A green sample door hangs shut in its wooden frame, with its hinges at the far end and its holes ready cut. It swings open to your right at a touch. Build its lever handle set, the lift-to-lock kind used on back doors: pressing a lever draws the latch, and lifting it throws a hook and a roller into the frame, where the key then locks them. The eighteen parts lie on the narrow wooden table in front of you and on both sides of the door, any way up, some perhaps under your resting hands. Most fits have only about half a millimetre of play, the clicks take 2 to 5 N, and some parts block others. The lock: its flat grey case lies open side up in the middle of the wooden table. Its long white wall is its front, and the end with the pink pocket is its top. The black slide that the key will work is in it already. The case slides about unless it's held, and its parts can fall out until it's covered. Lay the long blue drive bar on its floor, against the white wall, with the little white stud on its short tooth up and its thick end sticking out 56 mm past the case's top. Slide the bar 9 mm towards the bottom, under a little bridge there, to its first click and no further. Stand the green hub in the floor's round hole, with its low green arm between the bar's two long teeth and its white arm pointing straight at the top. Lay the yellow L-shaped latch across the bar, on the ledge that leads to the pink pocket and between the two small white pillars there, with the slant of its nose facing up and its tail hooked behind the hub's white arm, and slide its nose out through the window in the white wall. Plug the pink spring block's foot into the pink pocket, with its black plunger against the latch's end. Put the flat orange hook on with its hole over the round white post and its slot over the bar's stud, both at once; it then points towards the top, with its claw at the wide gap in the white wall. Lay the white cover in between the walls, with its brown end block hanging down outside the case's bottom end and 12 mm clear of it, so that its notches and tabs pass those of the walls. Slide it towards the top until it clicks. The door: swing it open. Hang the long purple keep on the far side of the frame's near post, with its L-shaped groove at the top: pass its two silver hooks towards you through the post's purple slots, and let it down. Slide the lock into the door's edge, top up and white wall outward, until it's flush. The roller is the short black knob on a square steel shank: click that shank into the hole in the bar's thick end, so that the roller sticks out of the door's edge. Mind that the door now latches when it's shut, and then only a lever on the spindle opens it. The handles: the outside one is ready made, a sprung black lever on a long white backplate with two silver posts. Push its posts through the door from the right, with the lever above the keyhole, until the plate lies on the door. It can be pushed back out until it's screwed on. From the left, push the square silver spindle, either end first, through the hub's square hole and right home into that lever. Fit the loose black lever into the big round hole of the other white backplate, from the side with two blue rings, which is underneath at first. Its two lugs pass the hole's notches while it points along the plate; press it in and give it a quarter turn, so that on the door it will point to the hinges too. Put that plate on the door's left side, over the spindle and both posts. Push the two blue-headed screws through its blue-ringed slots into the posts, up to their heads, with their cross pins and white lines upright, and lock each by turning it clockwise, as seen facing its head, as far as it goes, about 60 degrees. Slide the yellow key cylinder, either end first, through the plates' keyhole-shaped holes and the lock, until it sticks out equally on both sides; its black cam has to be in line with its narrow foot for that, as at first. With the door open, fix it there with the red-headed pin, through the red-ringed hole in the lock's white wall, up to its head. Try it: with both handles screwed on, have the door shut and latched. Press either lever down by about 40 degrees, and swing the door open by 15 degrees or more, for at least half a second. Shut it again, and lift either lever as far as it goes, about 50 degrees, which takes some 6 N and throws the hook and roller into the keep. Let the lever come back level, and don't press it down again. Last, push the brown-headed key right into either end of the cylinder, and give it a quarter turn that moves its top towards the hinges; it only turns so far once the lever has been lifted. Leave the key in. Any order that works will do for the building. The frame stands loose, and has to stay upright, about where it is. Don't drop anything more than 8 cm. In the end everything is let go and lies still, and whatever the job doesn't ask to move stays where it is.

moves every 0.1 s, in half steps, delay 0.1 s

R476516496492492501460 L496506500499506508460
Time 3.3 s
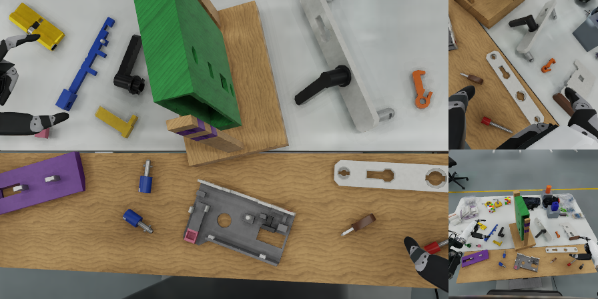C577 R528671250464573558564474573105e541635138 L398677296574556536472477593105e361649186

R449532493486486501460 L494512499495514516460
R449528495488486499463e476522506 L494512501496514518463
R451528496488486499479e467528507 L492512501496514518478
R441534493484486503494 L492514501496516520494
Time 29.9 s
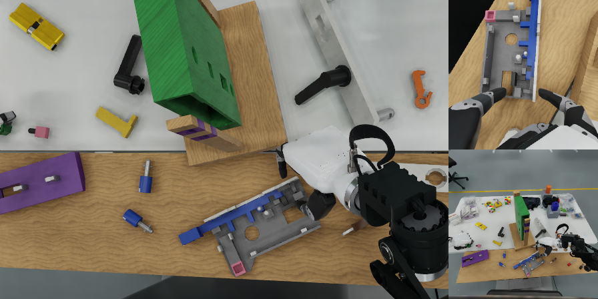C577 R481700255460586468453511587038e544640189 L361711280496599510583498555023e340616216

L500500500500500500482
L500500500500500500482
L500500500500500500482
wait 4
R480470480489508511493 L504468498
R462440459478514522493 L506436497500500496490
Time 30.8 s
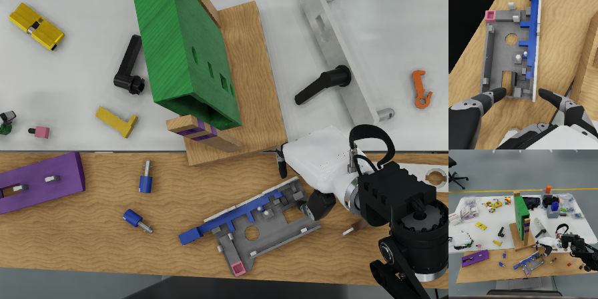C577 R480697254456583466455512589038e544641187 L361709279496600509583498555023e339614214

R453434446474514524500 L526424494502496482490
R455436444474514522500 L545430484503490470490
R451434444474514524500e497508472 L552442473501490466490
R451434444474514524500e506500477 L552446473501490464490
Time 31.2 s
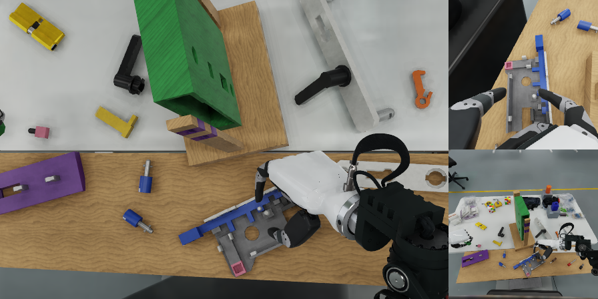C577 R469682243437565457462522590038e542644181 L369694277514598511578482560023e334606210

R463434451476514520500 L552448473501492464490
R459434451476514522500 L552450473501492466490
R455432450474514524500e514492481 L552448473501490466490e487498463
R455432450474516524500e550464499 L554448473501490464490e488502461
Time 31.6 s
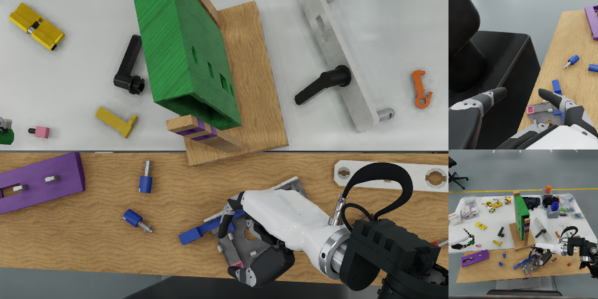C577 R460667233422543454467533588038e544643177 L380682272539591514566462565023e331604204

R466438459476516520500 L552450471501490464490
R473440468478516518500 L552450471501490464490
R468446479476514520500e527474514 L554448473501490464490
R467452491478514522500 L554448471501490464490
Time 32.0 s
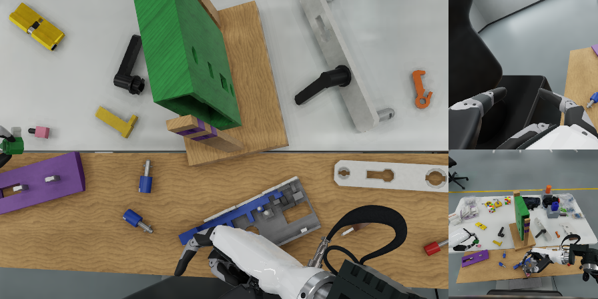C577 R452654225411519458470545584038e550638177 L391671267561577518548446569023e329604197

R468460507480516520500 L552450473501490466490e498528452
R467466513476514522500e494502519 L548454476501490466490
R477480512483508516500e504492526 L530472481500494478490
R483488534487510513500 L533470483500494478490
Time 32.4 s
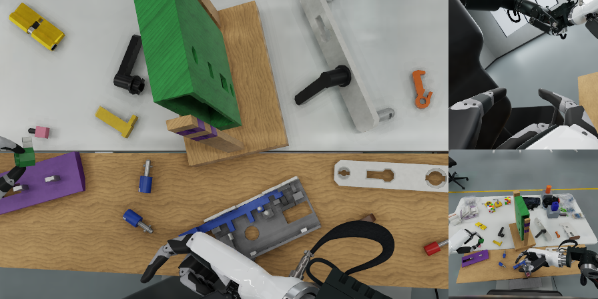C577 R446647227406500465471553579038e550638180 L400661263575562523531437571023e329609190

R478488546482512518500 L543456482501492472490
R479490536485510513500e491500531 L533468483500492478490
R480494544485510513500e493494539 L531470485500492478490e512536459
R484498566483512516500 L539462482501492472490e520544454
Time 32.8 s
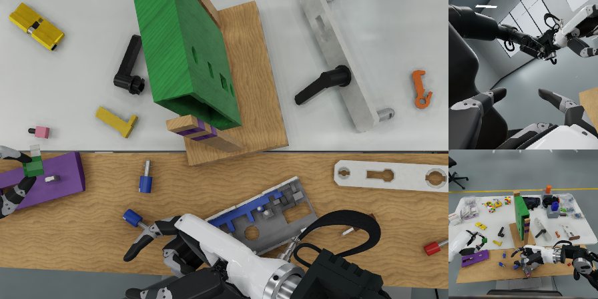C577 R442645235405485474470560574038e547639185 L407654260583548527515432572023e331615183

R483500558487510513500 L533466485502494476490
R479498554485510515500 L531468485500492478490
R479498556484510518500e482498540 L533464485500492478490e526540457
R480498550487508515500e488490543 L531466485500494478490e530542455
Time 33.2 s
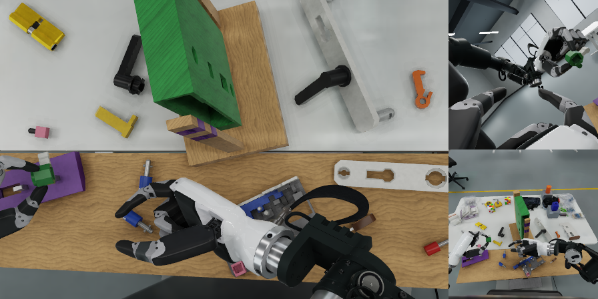C577 R438646246406470484468566568038e543640191 L415646256589533531500431572023e335622176

R492498539494506505500 L517480492501494486490
R482496522494502505500 L516484495501496488490
R475494514496502504500 L516482495501496488490
R475492512496502504500e490494525 L515482493501496488490e535532461
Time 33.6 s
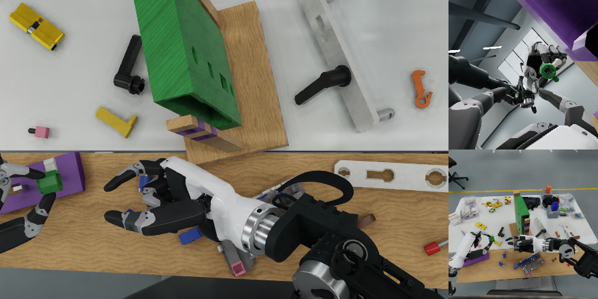C577 R435645252407466489468567567038e541639196 L418642254591523535490431572023e340628170

R481492508e494490525 L513486493501498492490e540534454
R487494513500502500500 L506488497501496492490
R489496509 L506490497499496494490
R488496505498500502500 L508490495499498494490
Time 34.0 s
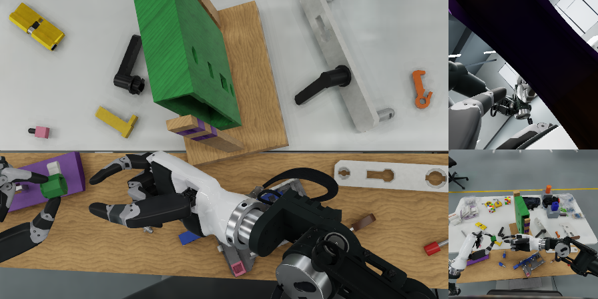C577 R432644254407465491468568566038e539639199 L420640253591518536485432571023e346633164

R488498505 L508492495e537522468
R486498505498502502500e497492516 L508492497502498496490e547526462
R488496505e500490518 L502490500501496494490
R497496508 L502494500
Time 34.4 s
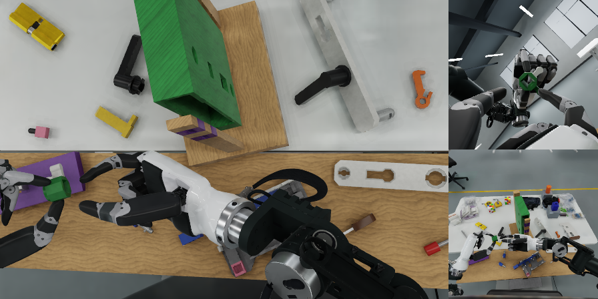C577 R430643255408463492467568565038e538638201 L422638253592515537482432571023e351636160

R500500504 Le509504493
Le509504493
hold
hold
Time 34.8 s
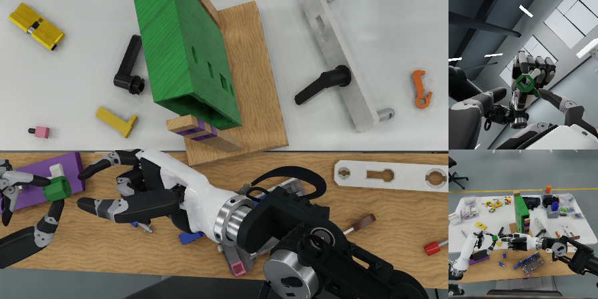C577 R430643255408463492467568565038e538638202 L422638253592514537482432571023e352637159

hold
R492498501498500500500
R484494499496500500500
R482492496
R486492495
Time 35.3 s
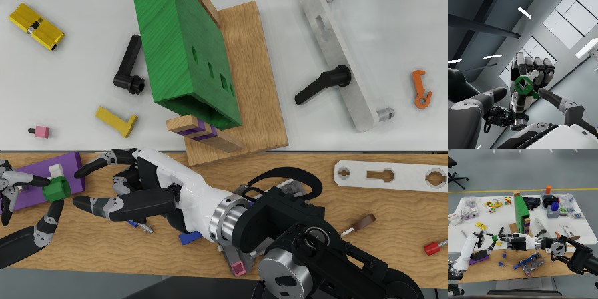C577 R428642255407463493467569564038e537638203 L422638253592514537482432571023e352637159

R488492495498498500500e497490514
R488492495e499488516
R490490501
R490494499500500498500
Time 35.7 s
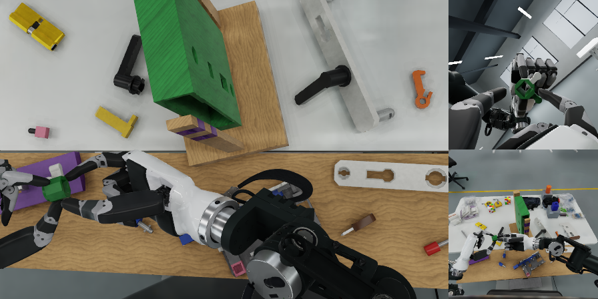C577 R426641255407463493467570563038e536637204 L422638253592514537482432571023e352637159

R492496497498500500486
R493494495500498500486
R496496496500498500475
R498496496500498500480
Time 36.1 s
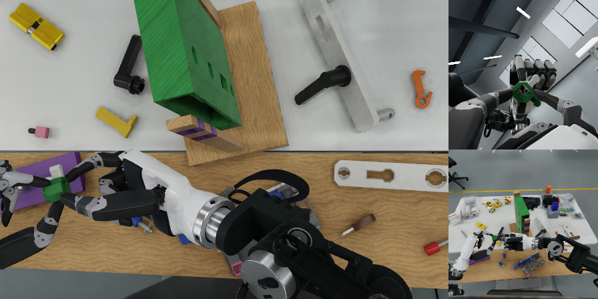C577 R425641255407464494468571563024e536637205 L422638252592514537482432571023e352637159

R498498496500498502481
R498498496500498502481
R498498496500498502481
R498498496
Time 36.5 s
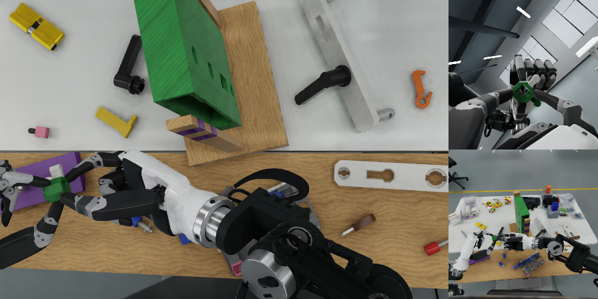C577 R425641255407463493468571563023e536637205 L422638252592514537482432571023e353637159

R498498496
R498498496
R498498496
R498498496
R498498496
R498498496
R498498496
R498498496
R498498496 L500500500
R498498496 L500500500500500500524e513504491
R498498496 L500502500500500500524e513506491
R498498496 L498502500500500500513
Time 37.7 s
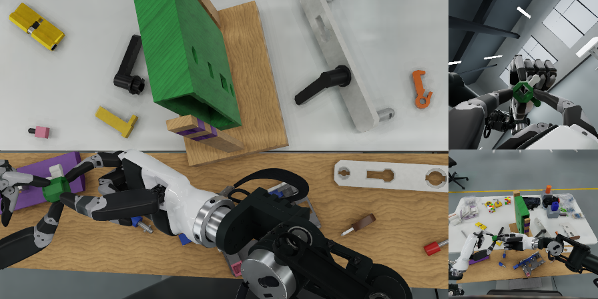C577 R425640254408463492466570563023e535637205 L422638253592514537482432571033e353637158

L502498498502500500505
hold
hold
hold
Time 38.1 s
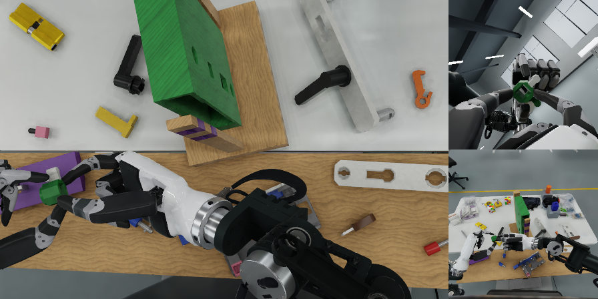C577 R425640254408463492466570563023e535637205 L422638252592514537482432571035e354638158

hold
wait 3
L496500498
L494500497
L488498495
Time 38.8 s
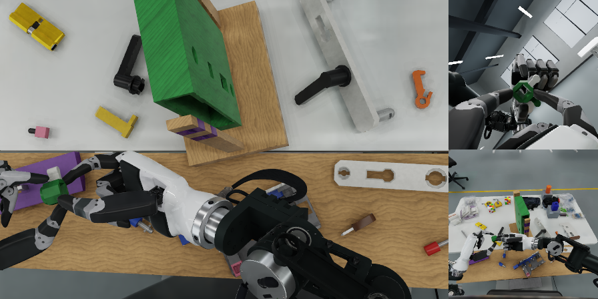C577 R425641254408463492467570563023e535637205 L422638252592514537482431571035e354637157

L483496493
L463496489498502504500e492476477
L442498483497502508500e479462472
R507510491511492493490e513482511 L456522504490504519490
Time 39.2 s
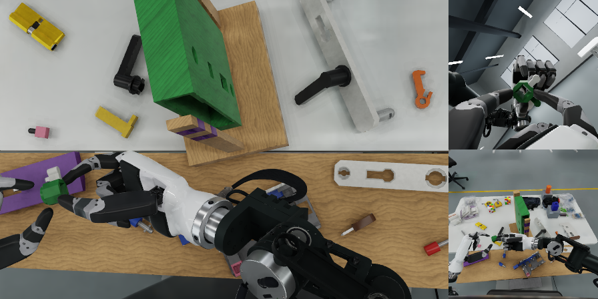C577 R425641254408463492467570563023e536636206 L414637250592517536484432571035e351634156

R512522481525482488490e521474514 L480546524485508530490
R519520486531480487490 L489552535485508532500
R519522484529480487490 L491552537485508532500
R518522482529480487490 L493552537485508532500
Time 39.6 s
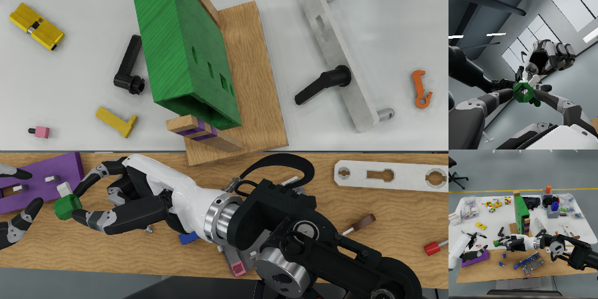C577 R427646249407474473463561570023e539632208 L412648256587541527503440580031e344629161

R516522482529480487490 L493550539487508531500
R516522482529480487490 L493552537487510531500
R516522482529480489490 L493552539485510532500
R519522484527480489490 L493552539485508532500
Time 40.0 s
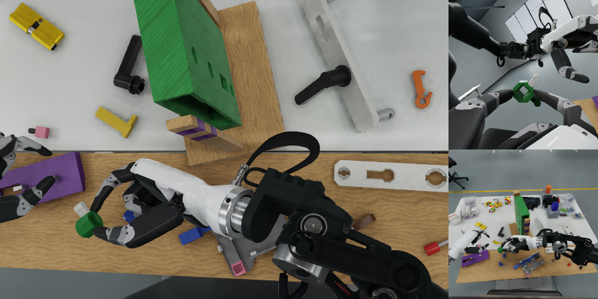C577 R431651245411491455456548576023e541629210 L410661263576563515521453586031e340629173

R519522484527480487490 L495548539487508531500
R519524488529480487490 L495550539485508532500
R519524488529478487490 L496550541485508532500
R521526490529478487490 L496548541487510529500
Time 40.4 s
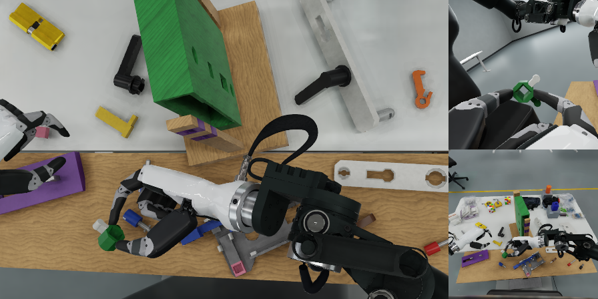C577 R434657241420509441448537577023e542626211 L409673270560580502536471589031e339630186

R521526492529480489490e502494504 L494548541487510529500
R524528494529480489490e502496502 L494550543487508531500
R523530492527480489490 L498550542487508531500
R524532494527480487490 L498548540487508531500
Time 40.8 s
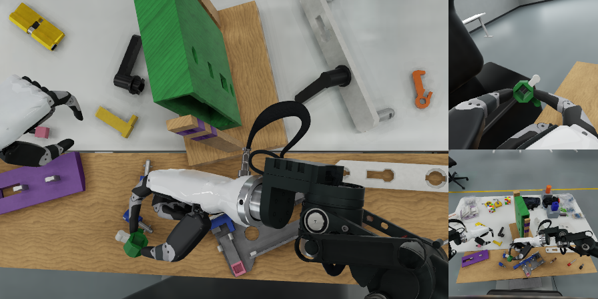C577 R439664238431530434439526575023e543624213 L408685278540591489546490588031e343631201

R524530498527480487490 L498548540485508530500
R526530500527478487490 L498552542485508530500
R528530499529478487490 L498554540487510531500
R514514503518488494490 L502530524493506517500
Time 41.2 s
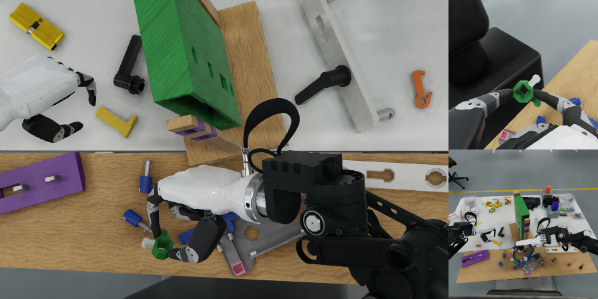C577 R445672237446550432429517569023e543622214 L407698285517596476551512585031e350632214

R512512503514490495490 L505534508497502506500
R520524502519486492490 L502558496497502506500
R518520502518488494490 L503556492496502504500
R520524504521486492490 L504524498
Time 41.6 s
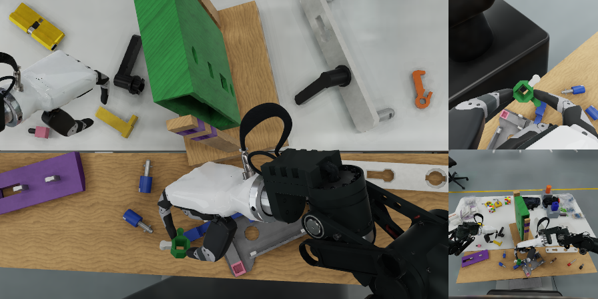C577 R448676237454560434424513564023e543620215 L407707285512596474552516584031e355633219

R527532506527482487490 L502504502
R529534505527480487490 Le495488509
R529534505527478489490 Le493486509
R529534507529478489490 L496500502
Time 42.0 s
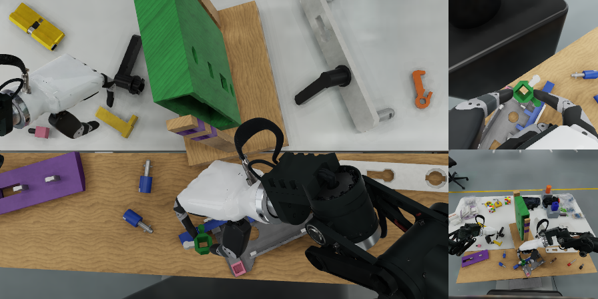C577 R454684237470576442416509554023e543618216 L408708285512596474552516584031e355633220

R529534507529480489490
R526532504527480489490
R526534502527480489490
R522534502523482492490e501506494
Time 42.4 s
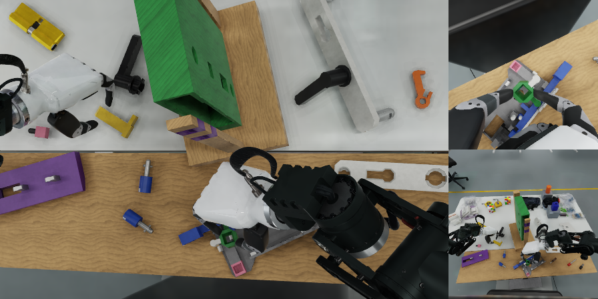C577 R461693238486589456409506542023e544617216 L408708285512596474552516584031e355633220

R516530503518486494490
R510528499512490495490
R506520497508494497490
R500516500
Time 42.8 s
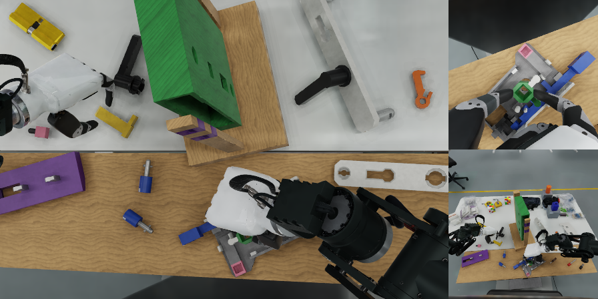C577 R464698238493593464407506535023e544618216 L407708286512596474552516584031e355633220

R500518500
R498514498
R496512498
R496510498502498500490
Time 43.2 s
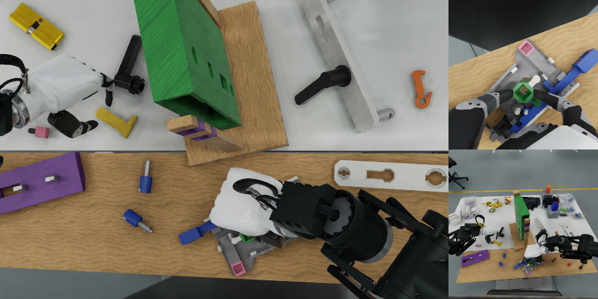C577 R465702238493593465407506535023e543619216 L408708286512596474552516584031e355633220

R498510498
R496510498
R498510498
R496504498
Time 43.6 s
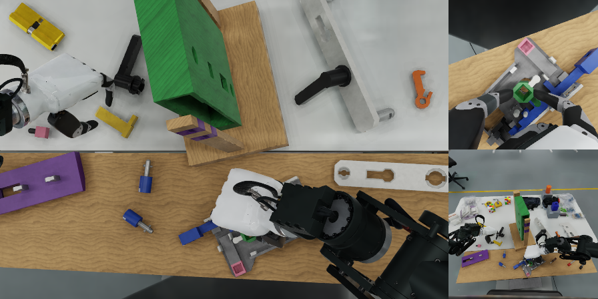C577 R465704238493594466406506535023e542620215 L408708286512596474552516584031e355633220

hold
hold
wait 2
R498502500
R498506500500498500490
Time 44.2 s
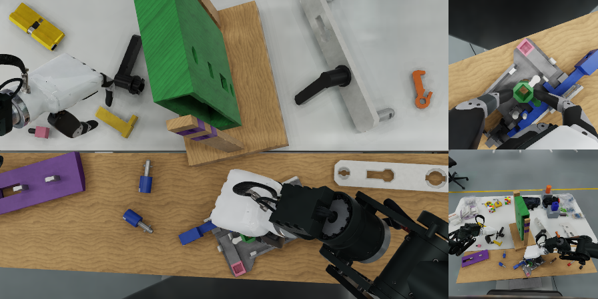C577 R464704238493594466406506535023e542621216 L408708286512596474552516584031e355633220

R500510498
R498510498500496500490
R500506498
hold
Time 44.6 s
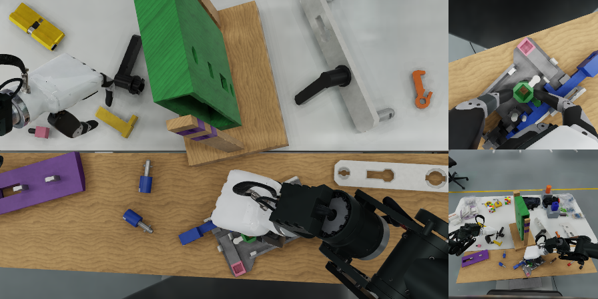C577 R464706238494594465406506533023e541621216 L408708286512596474552516584031e355633220

hold
hold
R500500500500502500490
R500502500
R500504498
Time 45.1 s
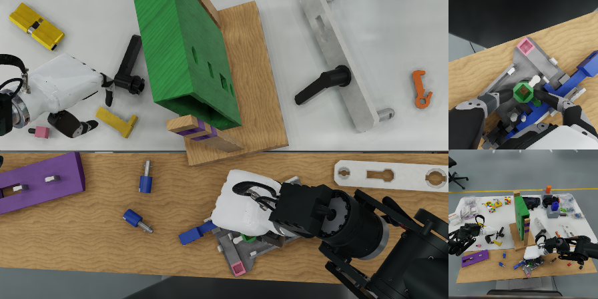C577 R464706238494594465406506533023e541621216 L408708286512596474552516584031e355633220

R500504500
R500506500
R498506500
R498506498
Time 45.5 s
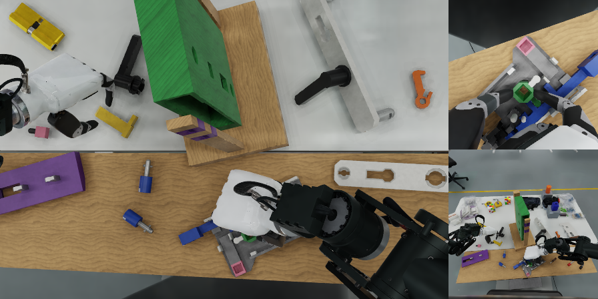C577 R464707238494594465406506533023e541622216 L408708286512596474552516584031e355633220

R500506498
R500506500
R500506500
R500504498
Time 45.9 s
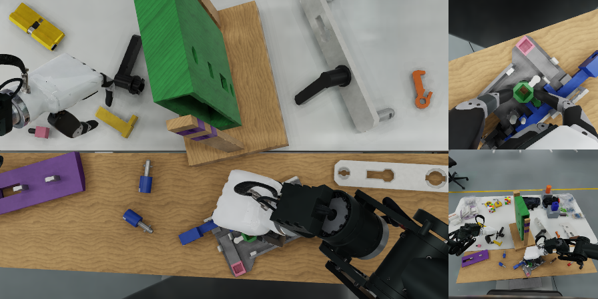C577 R464708238494594465406506533023e540622216 L408708286512596474552516584031e355633220

R500504500
hold
hold
hold
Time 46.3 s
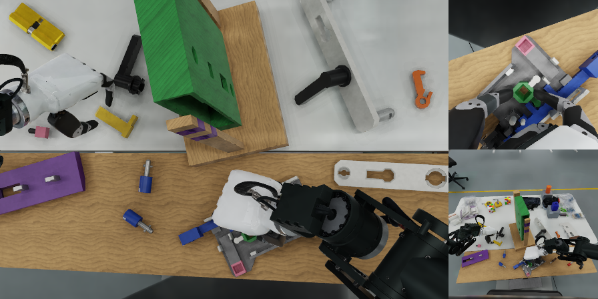C577 R464708238494594465406506533023e540623216 L408708286512596474552516584031e355633220

hold
R500500500500502500517
R500500500500500500517
R500500498500500500512
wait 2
